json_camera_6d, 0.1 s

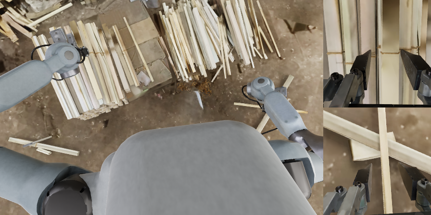R 572 -9 1161, 48 26 84, -13 97 -22, 38. L -349 -234 931, -17 -28 95, 93 -35 6, 40. Camera 1206, 0 -15 -99
{"right": {"position": [0.572, -0.009, 1.161], "rotation": [0.867, -0.001, -0.498, -0.127, 0.967, -0.222], "gripper": 0.038}, "left": {"position": [-0.349, -0.234, 0.931], "rotation": [-0.317, -0.894, -0.317, 0.934, -0.352, 0.061], "gripper": 0.040}}

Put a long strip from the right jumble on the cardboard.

{"right": {"position": [0.568, -0.004, 1.174], "rotation": [0.868, 0.000, -0.496, -0.127, 0.967, -0.222], "gripper": 0.037}, "left": {"position": [-0.378, -0.240, 0.875], "rotation": [-0.265, -0.915, -0.304, 0.955, -0.291, 0.046], "gripper": 0.040}}
